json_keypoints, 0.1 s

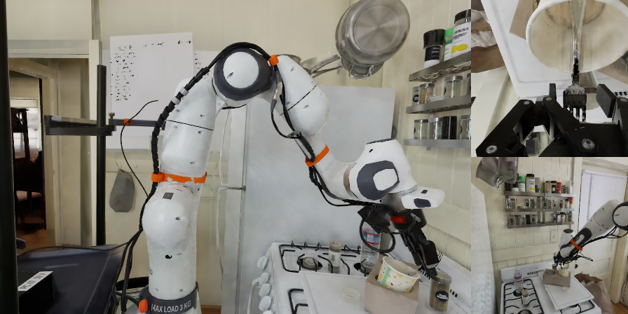R 632 -113 168, 36 -16 -92, 42 91 0, 51. Camera -8 -597 479, 24 97 -8, 97 -24 5
{"arm": {"points": [588.5, -93.4, 277.9, 617.1, -145.3, 167.7, 647.0, -81.0, 168.0]}}

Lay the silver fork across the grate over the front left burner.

{"arm": {"points": [589.1, -96.0, 279.0, 617.9, -148.3, 169.1, 647.7, -84.3, 169.1]}}
